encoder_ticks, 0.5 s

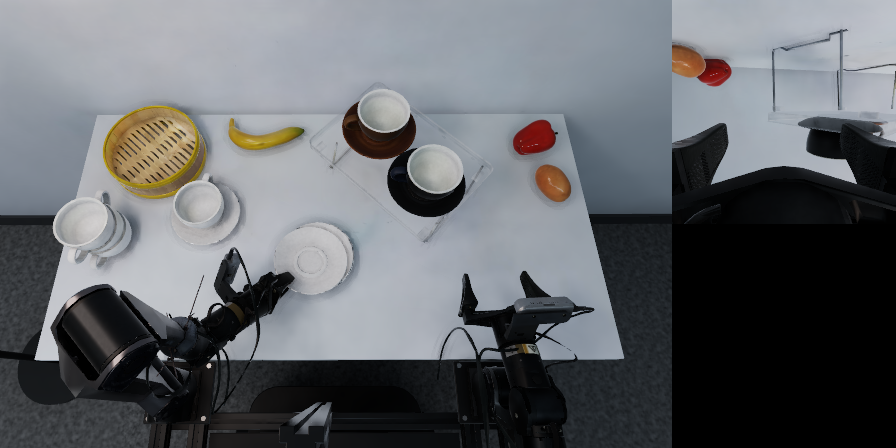R joints 1 1 3 2 19 -4, 180 -291 144, 95 2 -31, -4 100 -4, 99. L joints -44 94 -2 0 -58 -90, 200 105 49, 60 -58 -55, -40 38 -84, 23. Camera -6 -1 881, 37 0 -93, 0 -100 0
2064,2058,2078,2073,2262,1997,99,1542,3121,2029,2047,1393,1026,23

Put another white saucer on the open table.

2064,2058,2078,2073,2262,1997,100,1545,3140,2029,2052,1365,1026,24
